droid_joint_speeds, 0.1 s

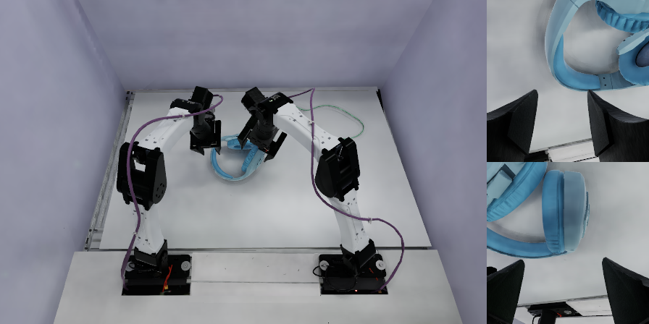R joints 36 128 122 -72 2 66, 364 -6 122, 18 9 -98, -48 -86 -17, 86. L joints -18 112 94 -55 6 -18, 380 152 105, 24 -18 -95, -3 -98 18, 55. Camera -173 35 952, 51 0 -86, 0 -100 0

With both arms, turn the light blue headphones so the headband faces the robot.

[0.00, 0.04, -0.37, 0.40, 0.00, 0.00, 0.10, -0.01, 0.21, -0.17, 0.31, 0.02, 0.00, 0.41]
